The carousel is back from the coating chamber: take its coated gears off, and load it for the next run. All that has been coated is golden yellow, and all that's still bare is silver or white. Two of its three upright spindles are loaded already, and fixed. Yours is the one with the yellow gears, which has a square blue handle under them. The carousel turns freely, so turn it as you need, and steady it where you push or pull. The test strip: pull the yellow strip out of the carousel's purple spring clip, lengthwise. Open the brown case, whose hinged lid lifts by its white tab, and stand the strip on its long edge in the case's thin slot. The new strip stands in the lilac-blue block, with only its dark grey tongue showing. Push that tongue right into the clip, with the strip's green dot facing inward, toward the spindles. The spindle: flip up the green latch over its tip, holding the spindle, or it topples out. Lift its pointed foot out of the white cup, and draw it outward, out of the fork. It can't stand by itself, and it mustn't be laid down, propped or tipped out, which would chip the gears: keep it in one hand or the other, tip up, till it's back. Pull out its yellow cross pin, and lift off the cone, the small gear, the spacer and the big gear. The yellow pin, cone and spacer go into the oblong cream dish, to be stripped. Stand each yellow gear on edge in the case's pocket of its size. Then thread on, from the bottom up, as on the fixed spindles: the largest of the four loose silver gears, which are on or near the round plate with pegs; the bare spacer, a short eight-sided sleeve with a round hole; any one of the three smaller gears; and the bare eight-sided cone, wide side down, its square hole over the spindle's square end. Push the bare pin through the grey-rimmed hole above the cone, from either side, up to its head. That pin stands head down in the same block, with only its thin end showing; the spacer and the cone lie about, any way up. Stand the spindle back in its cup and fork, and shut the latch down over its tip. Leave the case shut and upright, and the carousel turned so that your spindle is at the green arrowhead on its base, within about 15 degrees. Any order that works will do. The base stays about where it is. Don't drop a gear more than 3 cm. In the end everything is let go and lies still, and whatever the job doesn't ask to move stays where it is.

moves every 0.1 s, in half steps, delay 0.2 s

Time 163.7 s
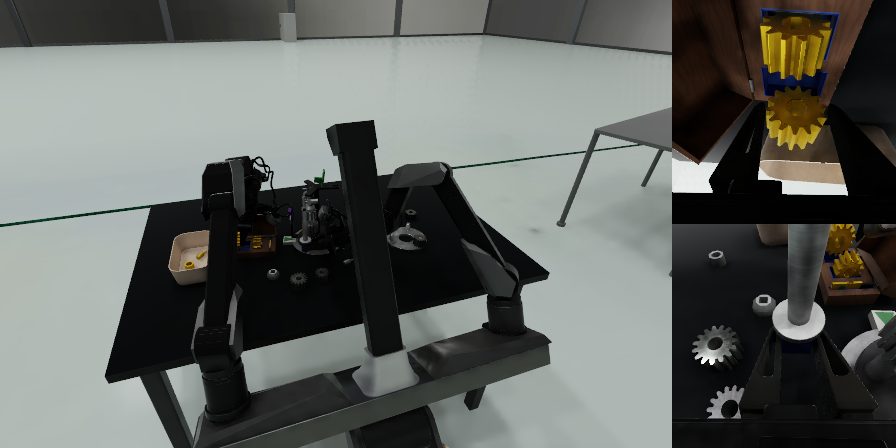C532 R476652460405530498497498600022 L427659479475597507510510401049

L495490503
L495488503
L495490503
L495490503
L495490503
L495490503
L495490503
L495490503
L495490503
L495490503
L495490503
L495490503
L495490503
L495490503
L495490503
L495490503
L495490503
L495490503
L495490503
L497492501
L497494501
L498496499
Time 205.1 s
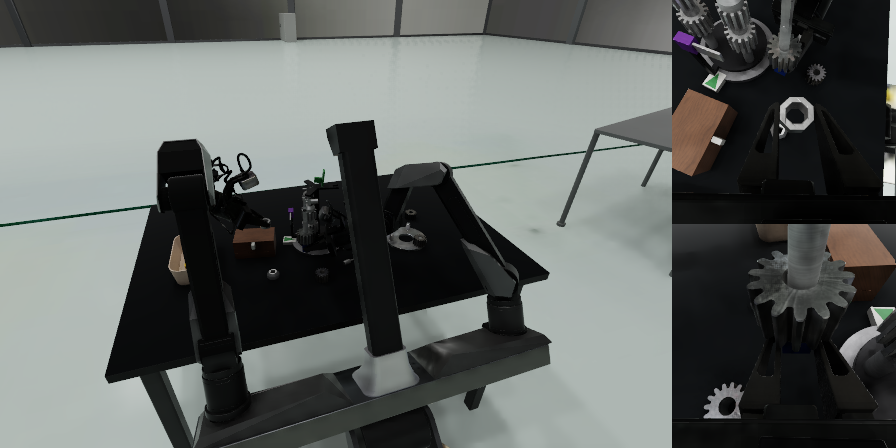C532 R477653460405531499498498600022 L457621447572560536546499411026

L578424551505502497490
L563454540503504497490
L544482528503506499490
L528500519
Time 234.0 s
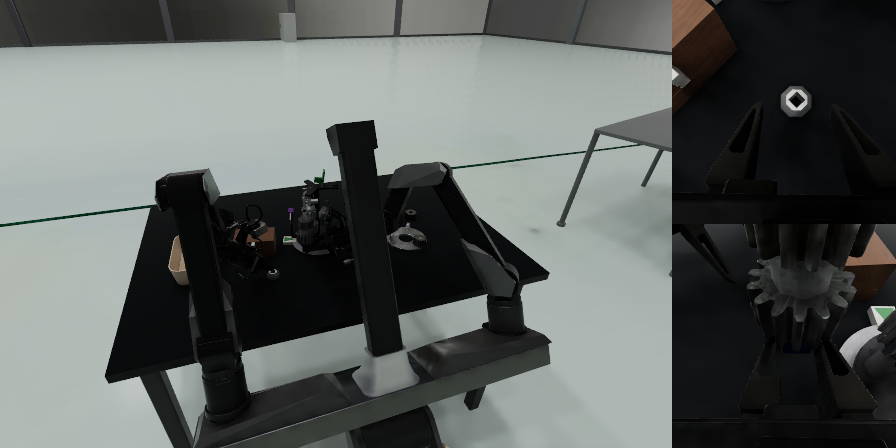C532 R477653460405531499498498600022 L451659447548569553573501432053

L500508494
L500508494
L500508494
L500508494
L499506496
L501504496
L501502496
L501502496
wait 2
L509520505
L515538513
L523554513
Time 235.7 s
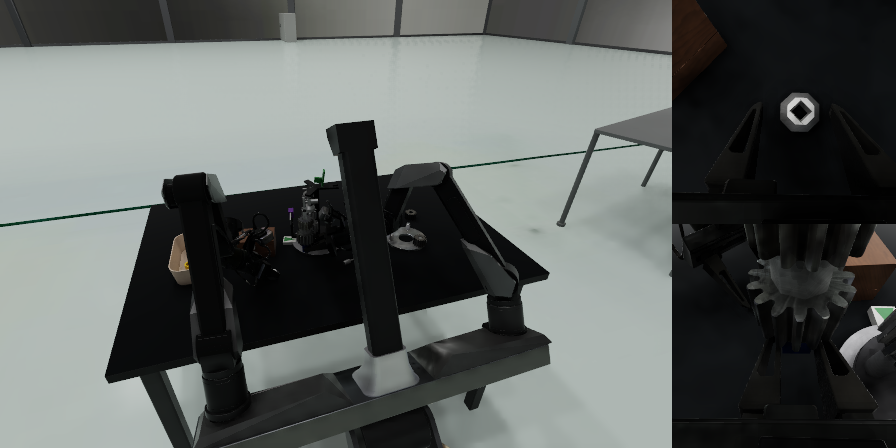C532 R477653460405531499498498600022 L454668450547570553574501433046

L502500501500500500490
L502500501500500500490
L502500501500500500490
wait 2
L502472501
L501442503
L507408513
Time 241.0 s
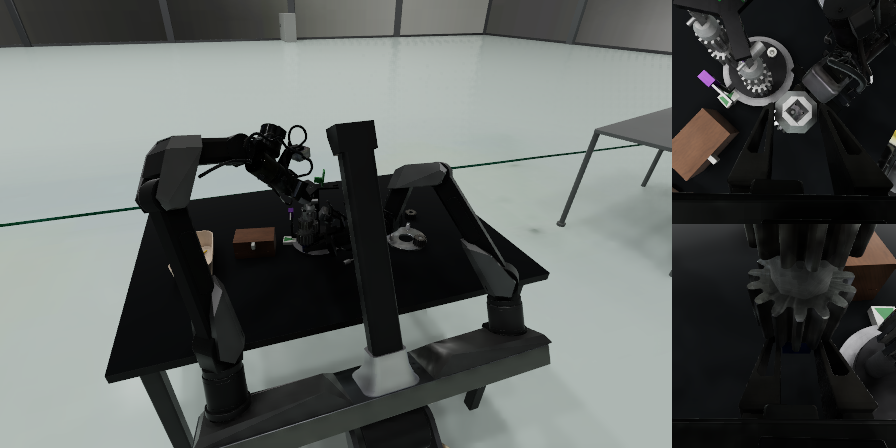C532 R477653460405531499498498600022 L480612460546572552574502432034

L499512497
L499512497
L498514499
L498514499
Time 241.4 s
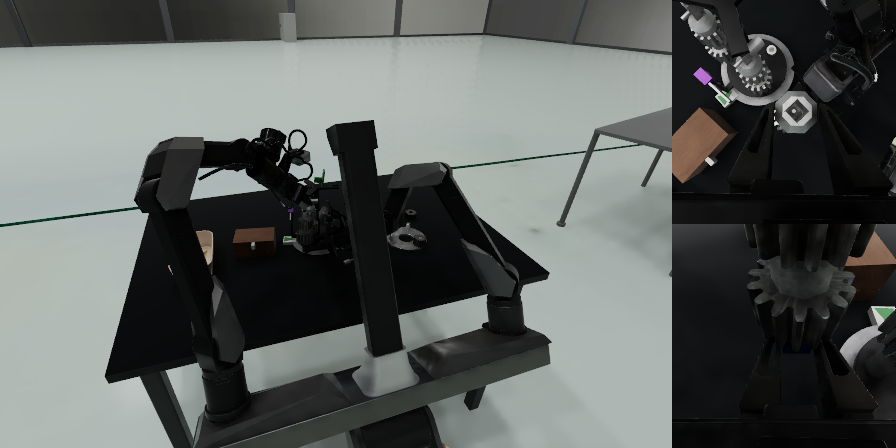C532 R477653460405531499498498600022 L480615460546572552574502432034

L498514499
L498514499
L499512497
L501514498
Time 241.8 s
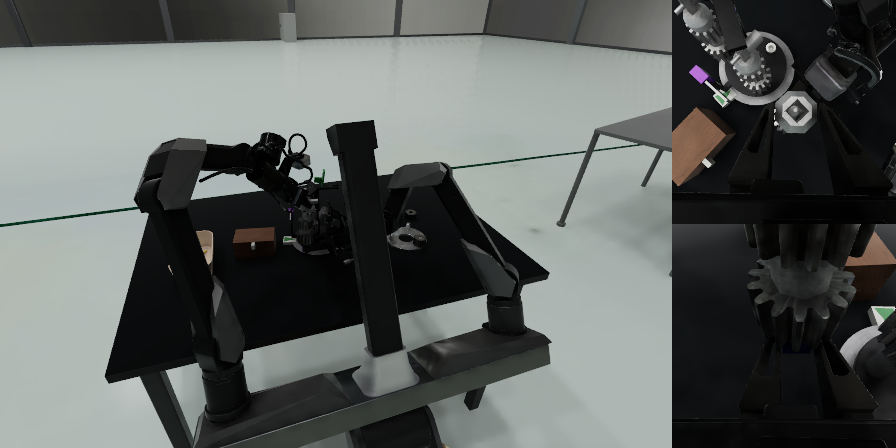C532 R477653460405531498498498600022 L480617460546572552574502432034

L501516496
L501518498
L501518496
L501518496
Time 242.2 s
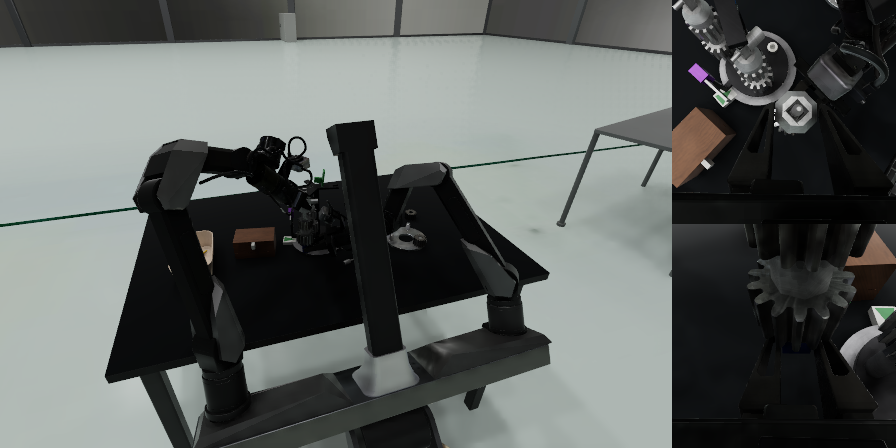C532 R477653460405531498498498600022 L480619460546571553574502433034

L501518496
L501518498
L501520498
L501518498
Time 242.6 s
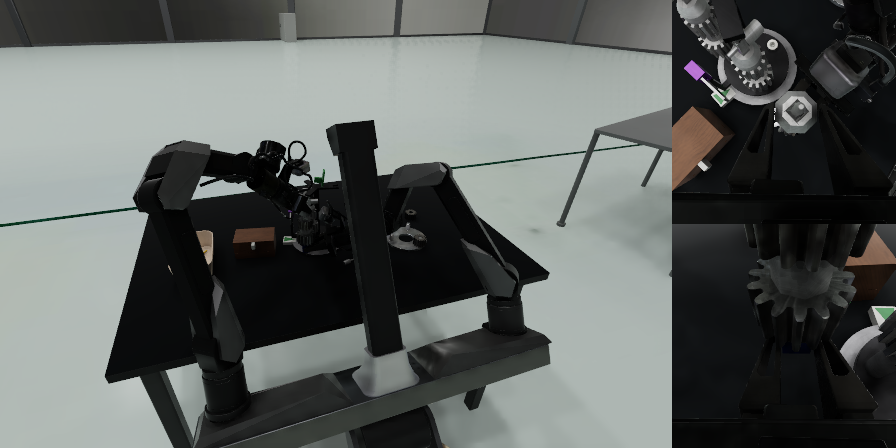C532 R477653460405531498498498600022 L480622460546571553574502433034

L501518496
L501518496
L501518496
L501512498
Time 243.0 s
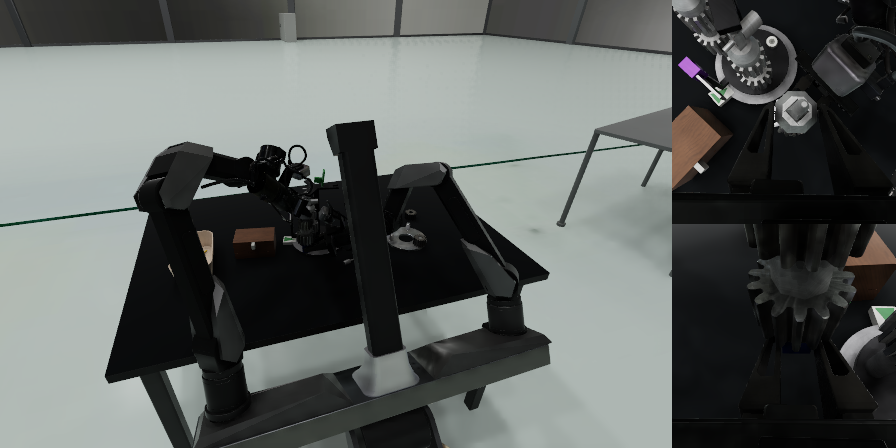C532 R477653460405531498498498600022 L480625460546571553574502433034

L501506498
L501504498
hold
hold
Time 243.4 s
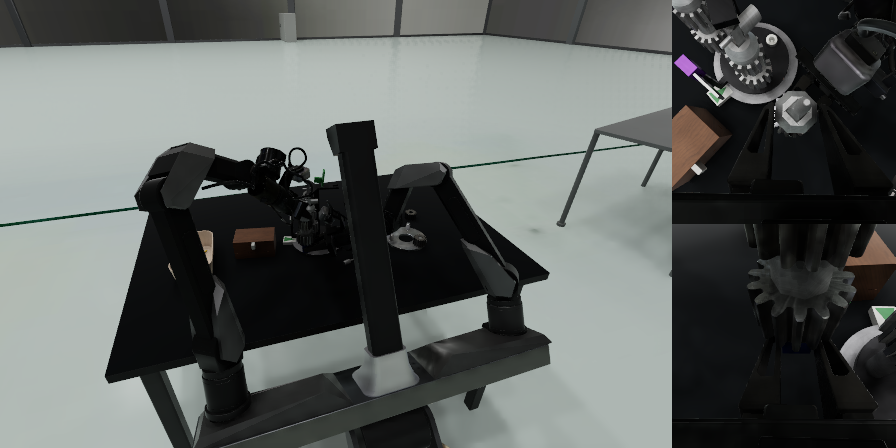C532 R477653460405531498498498600022 L480626460547571553574502433034

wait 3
L501502498498502499516
L501500498498502499516
L500500500500500500510
hold
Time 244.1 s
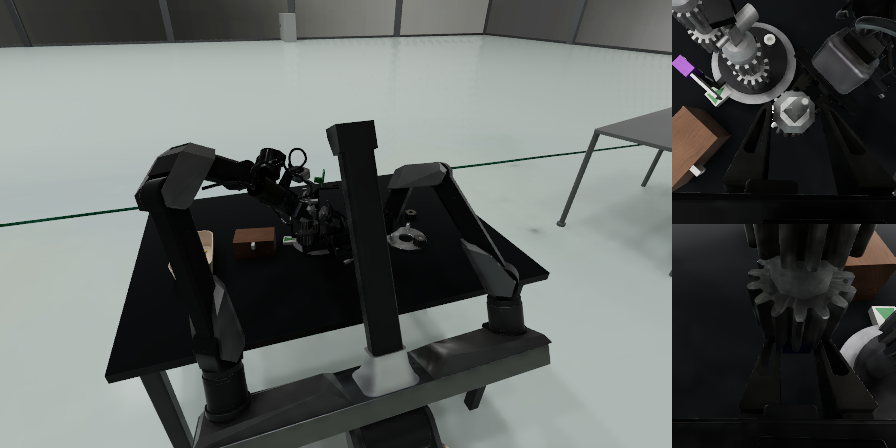C532 R477653460405531498498498600022 L480626460547571552573501432043

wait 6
L492484493
L484468485
L479456481
L477452480
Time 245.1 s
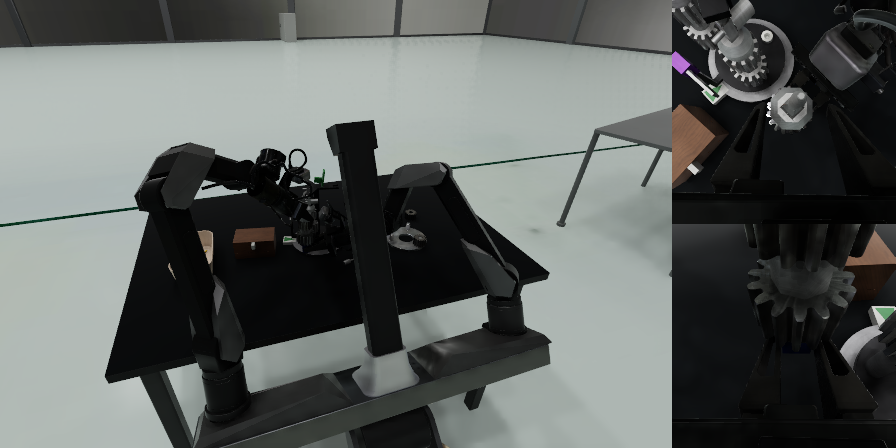C532 R477653460405531498498498600022 L479626458547572551573501431048

L485468487
L493484496
R530498499501498511490 L498494499
R559498499500496521490
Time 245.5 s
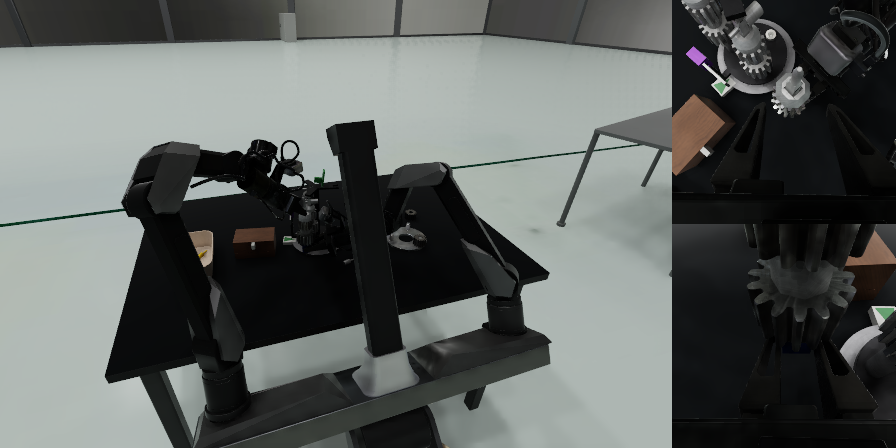C532 R477653460405531498498498600022 L475619456547571552573502432048

R576506511499496516490
R575510523498496512490
R552504522498498508490
R544504533 L511518504503502497500
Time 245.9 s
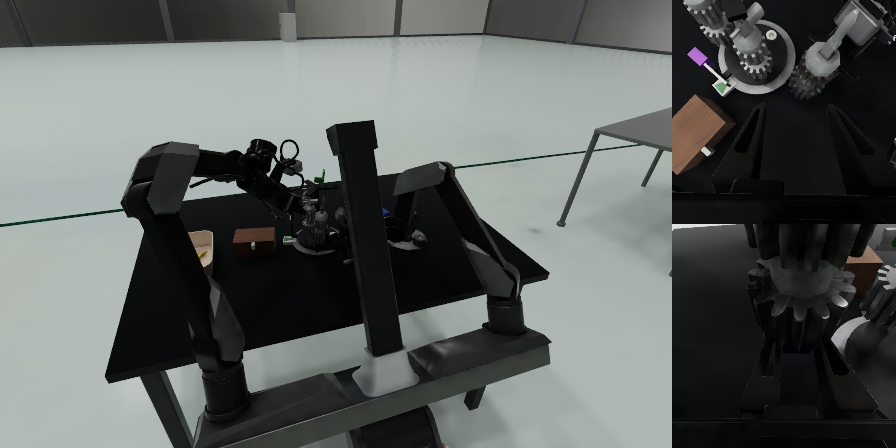C532 R487653462402519496495498600022 L475619455547571552573501432048

R546502539500496500490 L524536505504504493500
R540504541 L523542501501506496500
R537502543501500498490 L527554500501506496493
R538500541501496498490 L536560505507508492493
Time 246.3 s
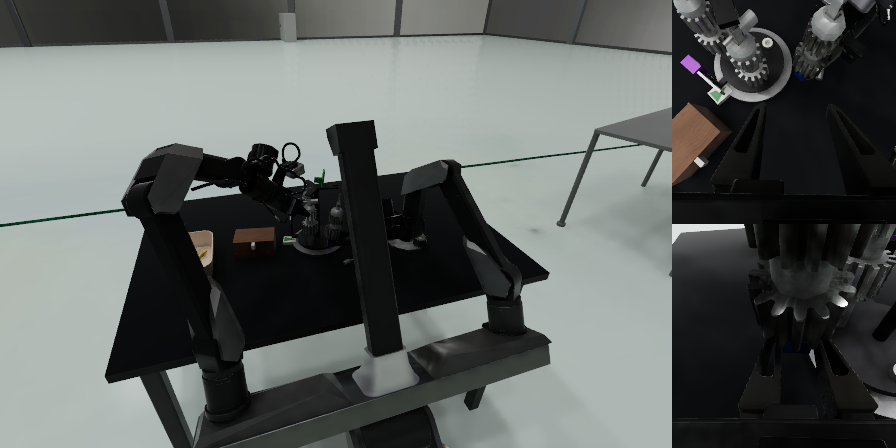C532 R496653469402517494494499600022 L478622456550568553572501431048

R536502545 L534564500504508493500
R530502551500498494490 L534566500502508492494
R528502551499496489490 L539566504505508491495
R525500554499500489490 L533566502504508493500
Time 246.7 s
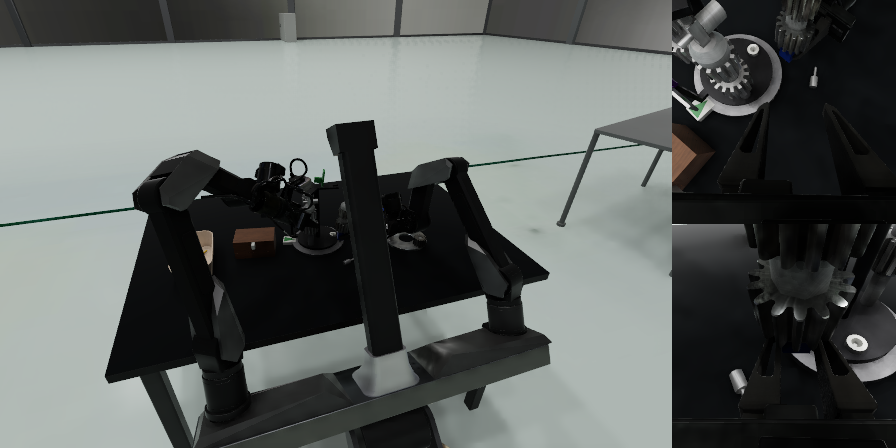C532 R503654478402518493493499600022 L485631457557562554569500427041

R519498554500500487490 L535570500502508494494
R514500557498498485490 L539572504504508493494
R513500554498498485490 L536570499504510493500
R494500532499498491490 L532572497502508494500
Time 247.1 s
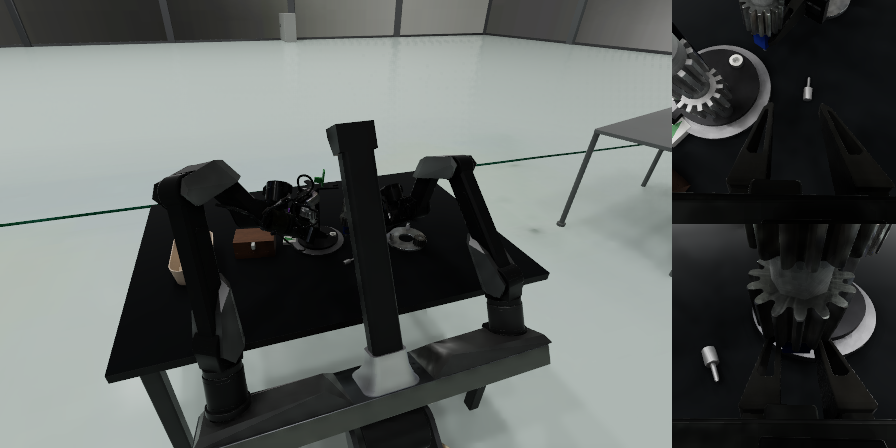C532 R507655489404527492492500600022 L492641459564554555565500424034

R478506510 L532564499502506494500
R473516498495498496490 L530560499502508494500
R481520494495498496490 L524552497499506496500
R491514495495498496490 L517544499499504497500
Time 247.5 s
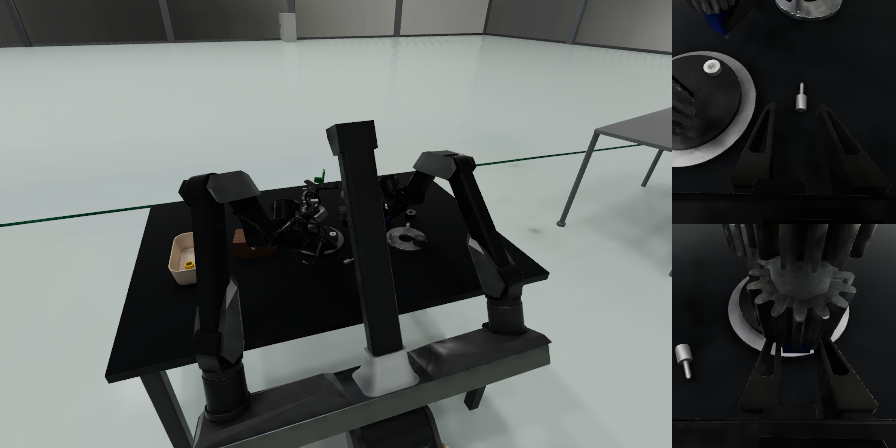C532 R506654496405532493492498600022 L499651460570547554561500421032

R497508495 L513534498501504498500
R500506494 L511528497501504498500
R500506494 L509524497
R500506494 L507522498501502498500
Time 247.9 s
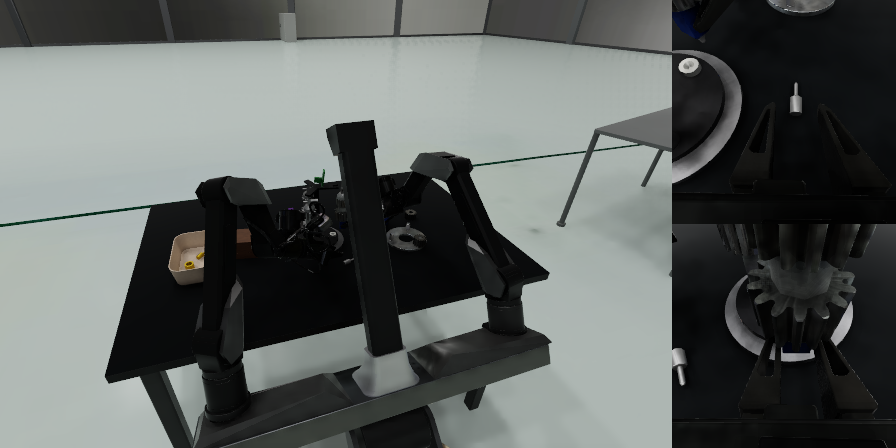C532 R504655496406533492492500600022 L503657460573544552558500419032

R500506494 L507518498
R500506494 L507520498500502500500
R500506494 L507518498
R500506494 L504512499
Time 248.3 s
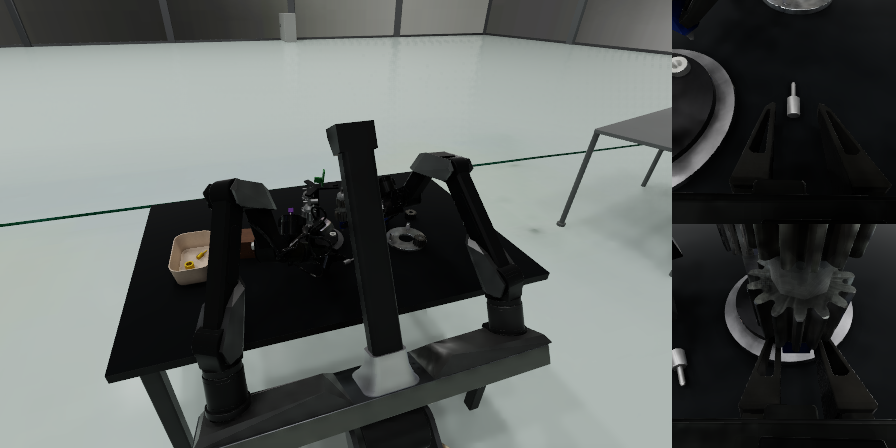C532 R504655496406533492492500600022 L504660460574543552558500418032

R500504494 L503506499
R499502496
hold
hold
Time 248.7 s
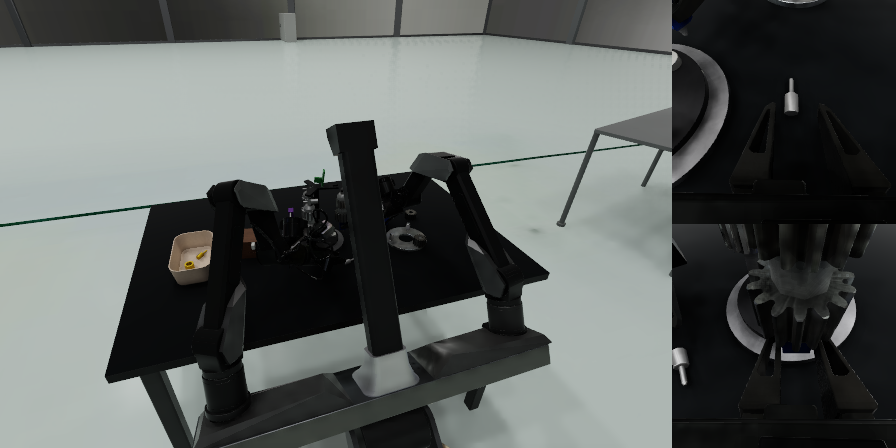C532 R504656495406533492491501600022 L505662460574543551557499418032

hold
R494500498499500502490
R489500496498498506490
R487500496500498506490
R486502498
R485502500
R487502502
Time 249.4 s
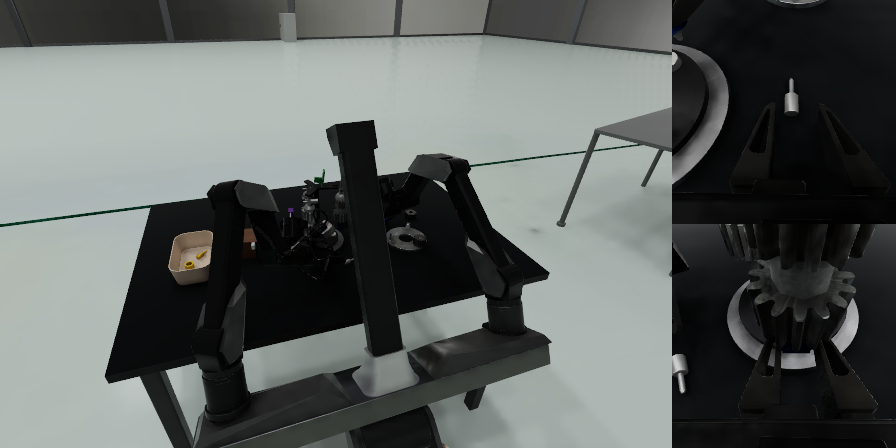C532 R502656494405530490490501600022 L505662460574543551557500418032

R487500502
R487500500
R487500500
R487500500
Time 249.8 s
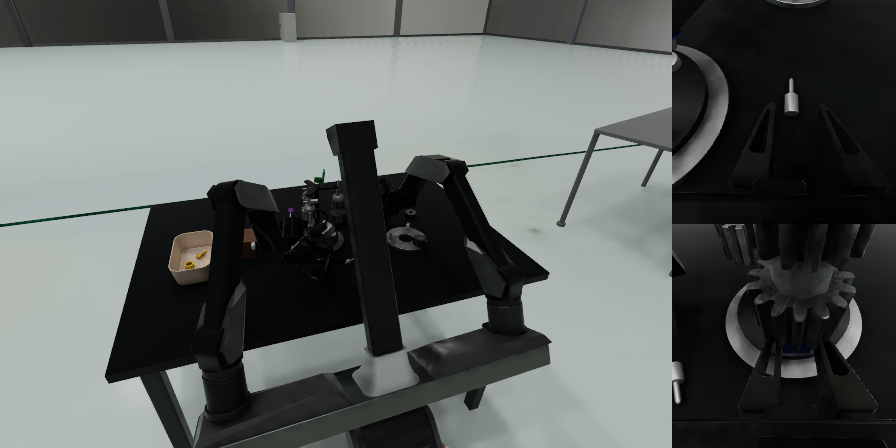C532 R500656494405530490490501600022 L505662460574543551557500418032

R485500502
R487498500
R489502501
R492506504
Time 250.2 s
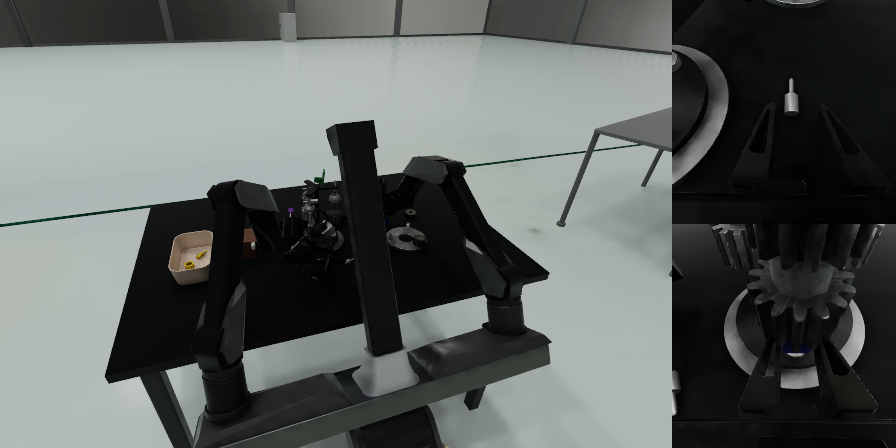C532 R497656494405530490490501599022 L505662460574543551557500418032

R497512503501502498490
R500516500
R503520499499502496490
R503522497497502495490
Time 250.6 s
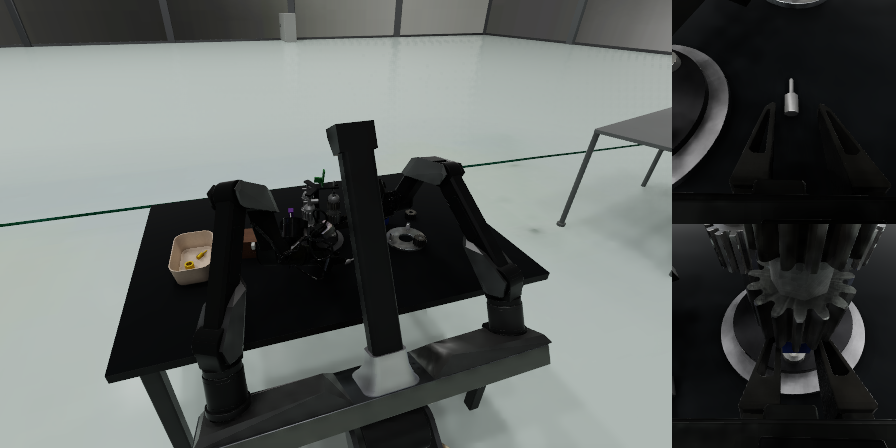C532 R496657494405530491490500600022 L505662460574543551557500418032

R505522497495502494490
R506526495496502492490
R506526495496502492490
R508532496494502492490
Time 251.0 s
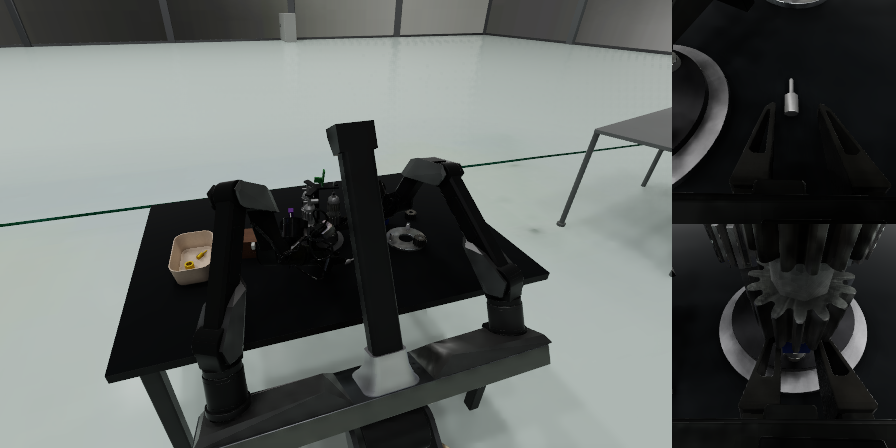C532 R496658494405531491491500600022 L505662460574543551557500418032

R508536494493502489490
R508540494493502489490
R509544492491502487490
R511546493491502487490
R511546493491502487490
R511546493491502487490
R511546493491502487490
R511546493491502487490
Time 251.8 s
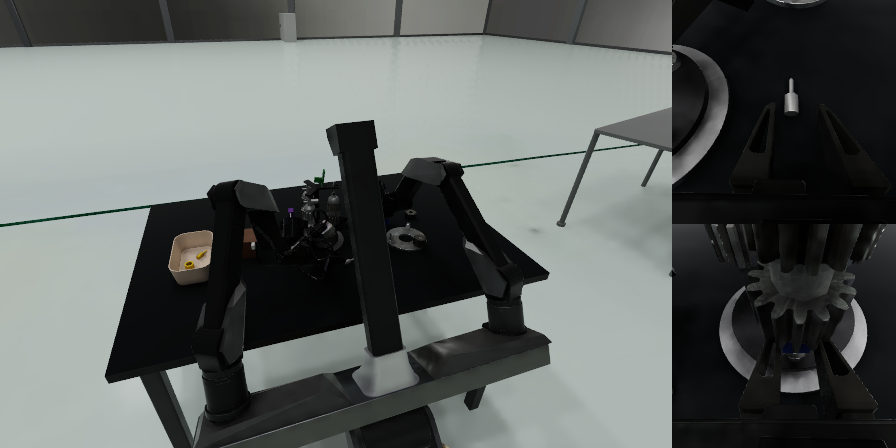C532 R496658494405531491490500600022 L505662460574543551557500418032

R511546493491504487490
R511546493491504487490
R510544495491504487490
R511544493491502489490
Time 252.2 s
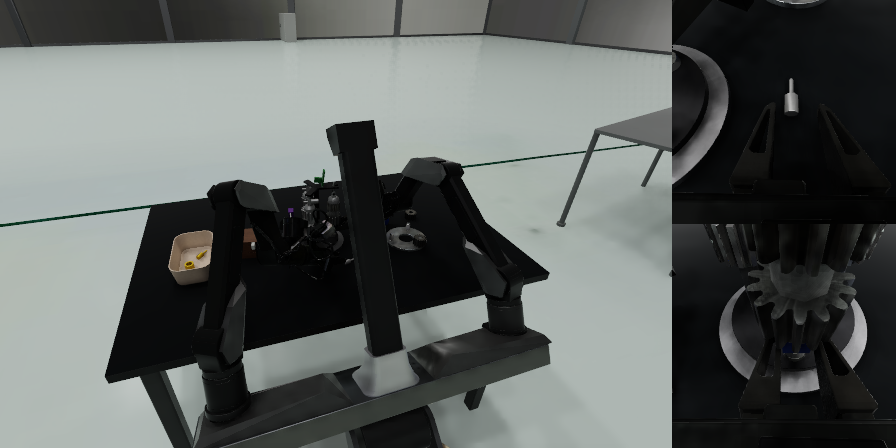C532 R496658494406531491490500600022 L505662460574543551557500418032

R511544493491502489490
R511544493491502489490
R511544493491502487490
R511544493491502487490
R511546491491502489490
R511546491491504489490
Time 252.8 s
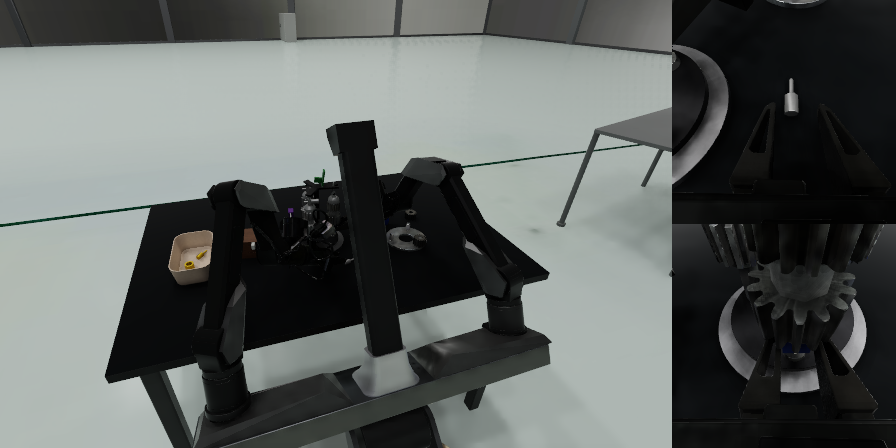C532 R496658494406532491490500600022 L505662460574543551557500418032

R511544493491502489490
R511544493491502487490
R511544493491502489490
R511546491491502489490
